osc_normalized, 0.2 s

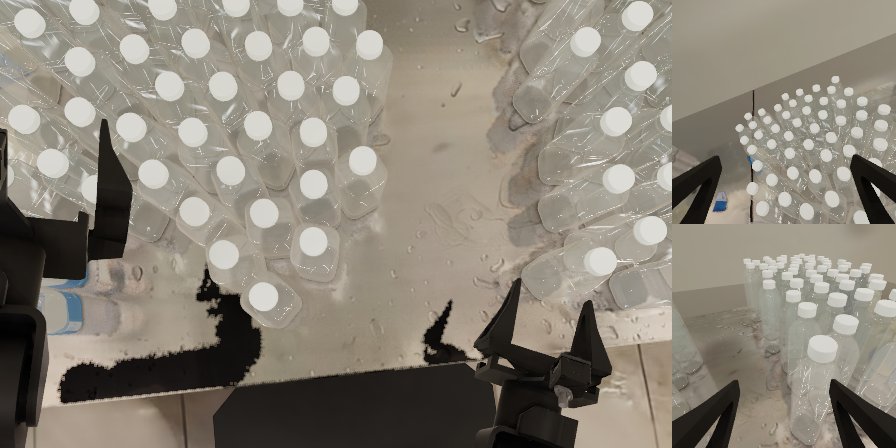R 278 -193 198, 90 -39 -19, -40 -92 0, 69. L 420 213 455, 94 -3 -35, -15 -94 -32, 100. Camera 267 23 872, 16 -2 -99, -10 -99 0

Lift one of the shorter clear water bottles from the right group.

[-0.023, -0.069, -0.074, 0.025, 0.033, -0.246, -0.37, 0.000, 0.000, 0.000, 0.000, 0.000, 0.000, -0.99]
